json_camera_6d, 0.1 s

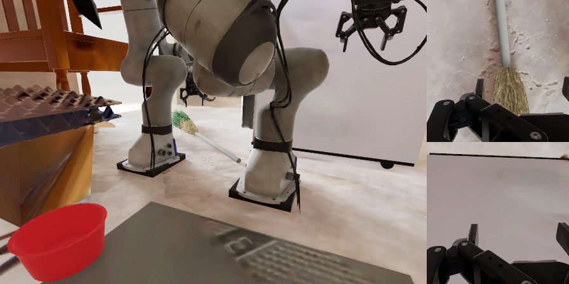R 430 -264 638, 20 73 66, -91 -12 40, 87. L -105 -195 1221, 6 97 24, -95 13 -29, 88. Camera 333, 0 -96 -29
{"right": {"position": [0.430, -0.264, 0.638], "rotation": [-0.373, 0.677, -0.634, -0.907, -0.122, 0.404], "gripper": 0.087}, "left": {"position": [-0.105, -0.195, 1.221], "rotation": [0.316, 0.209, -0.925, -0.947, 0.126, -0.295], "gripper": 0.088}}

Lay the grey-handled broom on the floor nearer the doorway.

{"right": {"position": [0.430, -0.264, 0.638], "rotation": [-0.373, 0.677, -0.634, -0.907, -0.122, 0.404], "gripper": 0.087}, "left": {"position": [-0.104, -0.187, 1.227], "rotation": [0.346, 0.186, -0.920, -0.936, 0.129, -0.327], "gripper": 0.088}}
